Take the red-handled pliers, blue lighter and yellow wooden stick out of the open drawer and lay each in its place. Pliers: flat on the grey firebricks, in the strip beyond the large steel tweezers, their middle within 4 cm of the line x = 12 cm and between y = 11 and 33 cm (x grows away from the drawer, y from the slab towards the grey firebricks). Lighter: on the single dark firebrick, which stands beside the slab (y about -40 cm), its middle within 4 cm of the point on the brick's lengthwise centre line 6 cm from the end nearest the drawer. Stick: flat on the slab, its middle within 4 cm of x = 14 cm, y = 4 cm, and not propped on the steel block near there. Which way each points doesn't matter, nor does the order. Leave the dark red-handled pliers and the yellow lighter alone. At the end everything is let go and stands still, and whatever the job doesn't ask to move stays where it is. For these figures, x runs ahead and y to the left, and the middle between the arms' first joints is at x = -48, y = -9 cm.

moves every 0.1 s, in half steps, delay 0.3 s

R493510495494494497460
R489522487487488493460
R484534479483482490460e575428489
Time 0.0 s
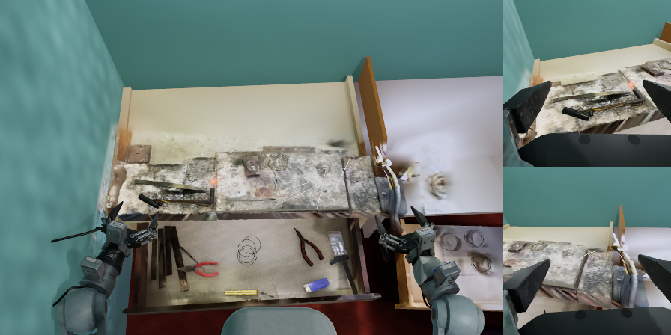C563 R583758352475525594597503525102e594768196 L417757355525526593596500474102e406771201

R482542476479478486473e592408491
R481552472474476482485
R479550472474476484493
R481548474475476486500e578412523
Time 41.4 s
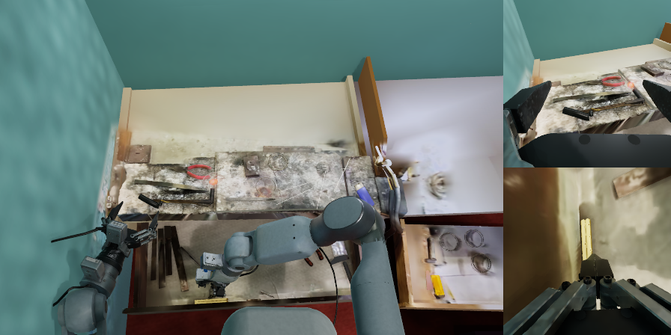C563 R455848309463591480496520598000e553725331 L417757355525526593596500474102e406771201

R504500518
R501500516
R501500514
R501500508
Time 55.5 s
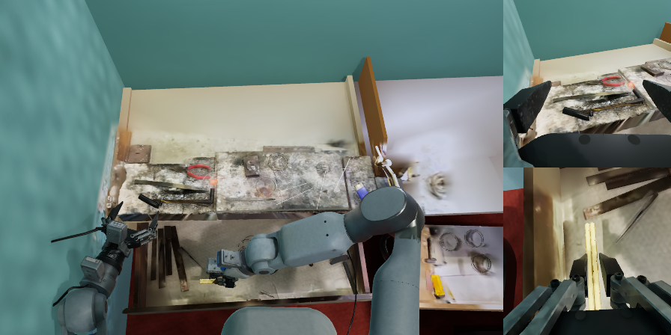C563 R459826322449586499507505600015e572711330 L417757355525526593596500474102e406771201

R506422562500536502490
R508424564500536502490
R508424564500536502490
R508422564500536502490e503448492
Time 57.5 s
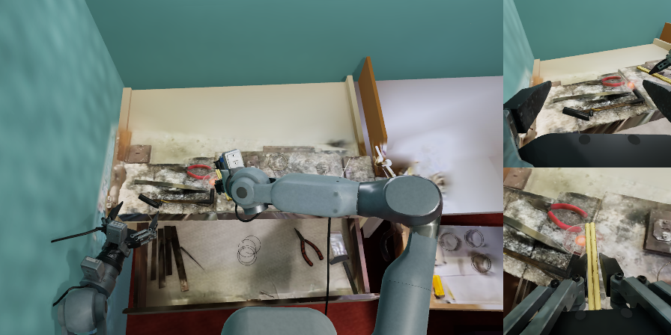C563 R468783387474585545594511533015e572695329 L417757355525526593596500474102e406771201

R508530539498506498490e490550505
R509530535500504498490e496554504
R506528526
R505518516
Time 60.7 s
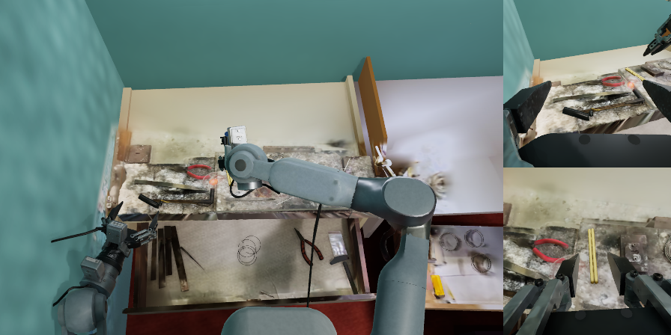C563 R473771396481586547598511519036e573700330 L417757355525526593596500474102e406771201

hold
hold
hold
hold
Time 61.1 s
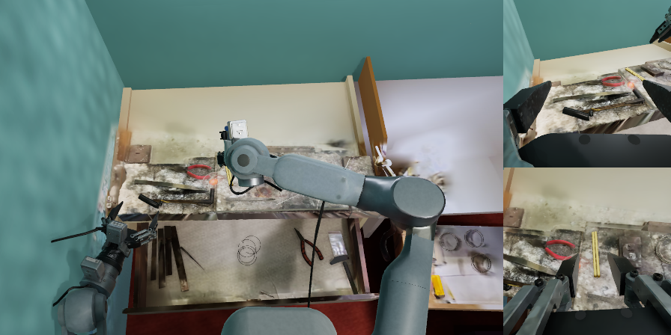C563 R473765395480586547597512519036e574698329 L417757355525526593596500474102e406771201

hold
hold
hold
hold
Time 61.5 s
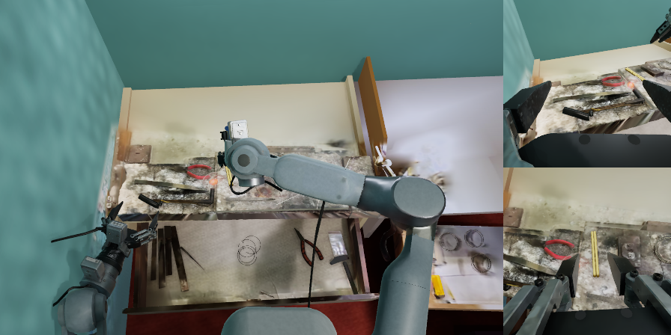C563 R473765395480586547597512519036e574698329 L417757355525526593596500474102e406771201

hold
hold
hold
hold
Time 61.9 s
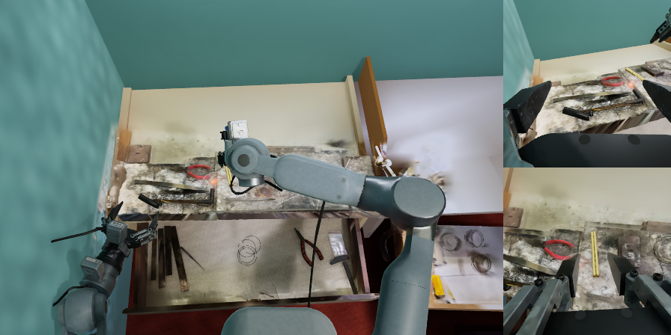C563 R473765395480586547597512519036e574697329 L417757355525526593596500474102e406771201

hold
hold
hold
hold
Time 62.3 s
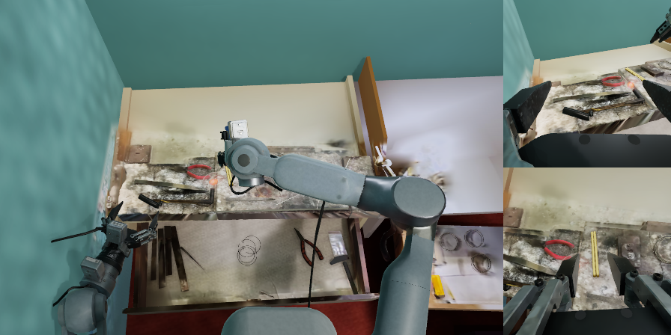C563 R473765395480586547597512519036e574697329 L417757355525526593596500474102e406771201

done
